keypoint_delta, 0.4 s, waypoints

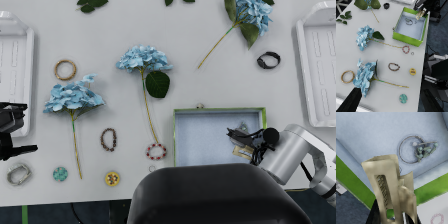R 258 959 40, 0 100 0, 52 0 85, 32. L -313 731 99, 67 72 18, 33 -7 -94, 88. Camera 1055, 0 98 18, 100 0 0

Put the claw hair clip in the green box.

R467562505514500523486500477
